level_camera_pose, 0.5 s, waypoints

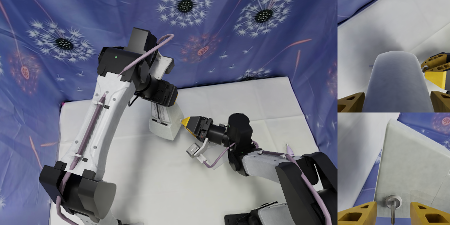R 56 680 288, -87 22 43, -28 -96 -7, 29. L -27 561 333, 33 91 25, 88 -20 -44, 59. Camera 796, 0 90 44, 100 1 0
R514670322413522543472404493029 L493640333533591525588480456059

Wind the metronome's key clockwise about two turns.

R514670323413521545474404494000 L493640333533591525588480456017
